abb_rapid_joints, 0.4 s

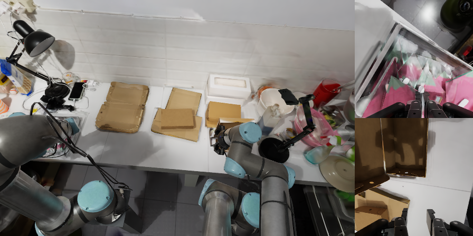R joints 72 -131 150 -123 -70 -107, 309 -167 152, 33 26 -91, -94 1 -34, 34. L joints 128 -80 133 -158 -91 2, 296 698 49, 21 15 -97, -58 81 -1, 6. Camera -165 -1 1015, 57 2 -82, 7 -100 2
T_ROB_R: MoveAbsJ [72.2,-131.2,150.0,-123.5,-69.8,-107.2], vmax, fine, tool0;
T_ROB_R: g_MoveTo 33.7;
T_ROB_L: MoveAbsJ [127.7,-80.2,132.9,-157.8,-90.8,2.1], vmax, fine, tool0;
T_ROB_L: g_MoveTo 5.8;

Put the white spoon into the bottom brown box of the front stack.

T_ROB_R: g_MoveTo 34.5;
T_ROB_L: MoveAbsJ [127.7,-83.8,131.6,-152.9,-90.8,2.0], vmax, fine, tool0;
T_ROB_L: g_MoveTo 0.3;
